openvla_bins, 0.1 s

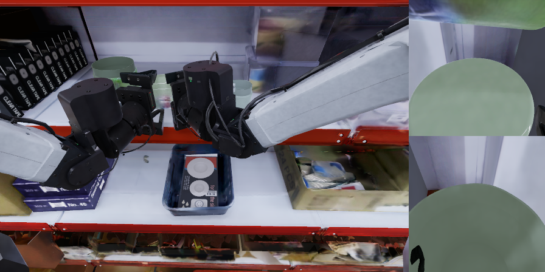R -69 -106 485, -45 -48 76, 6 83 56, 82. L -116 -99 478, 27 -61 75, -3 -78 -62, 98. Camera 332, 0 -77 -64

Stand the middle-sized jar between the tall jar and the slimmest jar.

128 128 128 128 128 128 107 128 129 127 128 128 128 255
